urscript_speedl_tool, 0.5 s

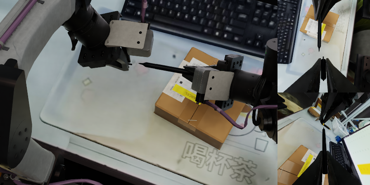R 98 745 389, -84 32 44, 16 -63 76, 9. L -31 725 400, 48 87 -10, -17 -2 -98, 13. Camera 881, 0 91 42, 100 0 0

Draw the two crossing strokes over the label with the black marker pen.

speedl(in_tool([0.000, 0.000, 0.000, 0.00, -0.01, 0.00]), a=5) # right
rq_move(255) # right
speedl(in_tool([0.001, 0.001, 0.000, 0.00, 0.00, 0.00]), a=5) # left
rq_move(255) # left
